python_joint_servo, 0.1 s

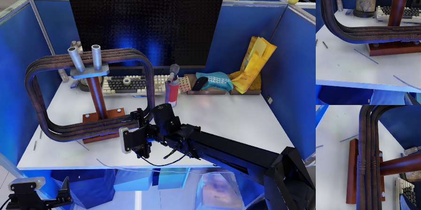R joints 36 104 74 0 -25 -72, 386 64 178, 38 80 -47, 67 12 73, 87. L joints -8 10 4 -8 -7 -4, 247 292 138, 97 -2 -25, 0 -100 5, 88. Camera -3 2 719, 69 -8 -72, -8 -100 4
right.servo_j([0.634, 1.819, 1.299, -0.001, -0.432, -1.249])
right.gripper.move(0.087)
left.servo_j([-0.142, 0.174, 0.077, -0.131, -0.118, -0.066])
left.gripper.move(0.088)

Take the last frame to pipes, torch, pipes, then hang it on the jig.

right.servo_j([0.630, 1.814, 1.306, 0.011, -0.427, -1.253])
right.gripper.move(0.088)
